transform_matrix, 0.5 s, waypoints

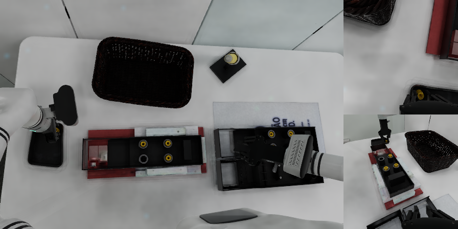R 216 -101 109, 28 65 -71, 92 -39 0, 15. L 288 445 25, 1 0 -100, -98 -18 -1, 15. Camera 148 208 858, 22 -14 -97, -4 -99 14
right matrix: 0.279 0.919 0.278 0.216 0.654 -0.394 0.646 -0.101 0.704 0.002 -0.711 0.109; gripper: 0.015
left matrix: 0.177 -0.984 0.010 0.288 -0.984 -0.177 0.002 0.445 0.000 -0.010 -1.000 0.025; gripper: 0.015

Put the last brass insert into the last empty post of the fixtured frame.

right matrix: 0.278 0.920 0.277 0.216 0.654 -0.393 0.646 -0.101 0.703 0.002 -0.711 0.109; gripper: 0.016
left matrix: 0.174 -0.985 -0.001 0.277 -0.985 -0.174 -0.001 0.427 0.000 0.001 -1.000 0.065; gripper: 0.007
